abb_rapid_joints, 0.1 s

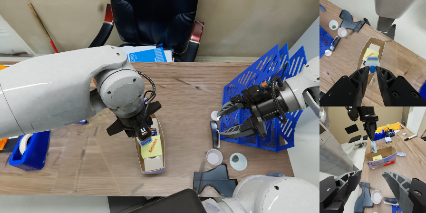R joints 8 31 -3 -126 55 31 83, 202 -257 260, 10 79 -60, 89 -34 -30, 57. L joints -40 -72 25 -109 -40 -6 -69, 269 -30 231, -14 -6 -99, -18 98 -4, 14. Camera 90 -23 770, 40 -15 -90, -34 -94 0
T_ROB_R: MoveAbsJ [7.9,31.5,-2.7,-126.1,55.0,31.1,82.6], vmax, fine, tool0;
T_ROB_R: g_MoveTo 57.5;
T_ROB_L: MoveAbsJ [-40.4,-71.9,24.7,-108.9,-40.3,-5.7,-69.3], vmax, fine, tool0;
T_ROB_L: g_MoveTo 14.2;

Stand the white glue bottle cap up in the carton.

T_ROB_R: MoveAbsJ [-7.3,37.2,4.2,-121.1,54.7,16.8,89.7], vmax, fine, tool0;
T_ROB_R: g_MoveTo 51.9;
T_ROB_L: MoveAbsJ [-44.4,-73.8,20.1,-119.3,-36.5,-4.9,-66.9], vmax, fine, tool0;
T_ROB_L: g_MoveTo 0.0;
